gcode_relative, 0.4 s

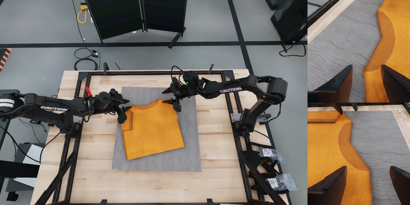R 141 -40 120, 1 87 -50, 100 -2 -1, 49. L 106 150 109, 35 -74 -57, -90 -43 -1, 32. Camera -258 13 926, 42 0 -91, -1 -100 -1

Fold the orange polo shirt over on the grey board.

T1 G91 G1 X0.1 Y2.4 Z-2.3 A0.3 B-0.1 C0.0 S33.8
T2 G91 G1 X-0.5 Y-5.2 Z-4.6 A0.0 B0.0 C0.0 S33.7
